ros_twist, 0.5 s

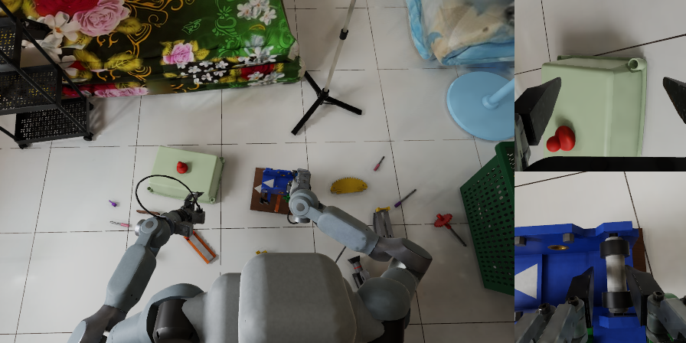R 466 -112 180, 50 -4 -86, -12 -99 -3, 29. L 380 266 187, 52 -37 -77, -80 10 -59, 85. Camera 59 51 1515, 32 0 -95, 0 -100 0

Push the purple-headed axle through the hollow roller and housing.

right_twist: {linear: {x: 0.001, y: -0.001, z: 0.001}, angular: {x: 0.00, y: 0.00, z: 0.00}}
right_gripper: {position: 0.030}
left_twist: {linear: {x: 0.000, y: 0.000, z: 0.000}, angular: {x: 0.00, y: 0.00, z: 0.00}}
left_gripper: {position: 0.085}
